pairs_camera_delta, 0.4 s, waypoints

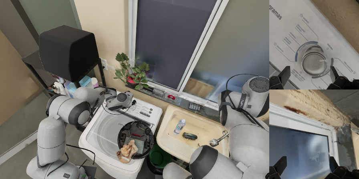R 714 30 816, 56 15 81, -39 92 10, 88. L -43 161 1239, 14 30 94, 91 -41 -1, 83. Camera 1315, 3 -63 -78

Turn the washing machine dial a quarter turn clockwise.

R: position x=+0 y=+1 z=+0 rotation rx=+0.2 ry=+0.1 rz=+0.2 | L: position x=+11 y=+0 z=+28 rotation rx=+0.9 ry=+0.3 rz=-0.2 grip=-4
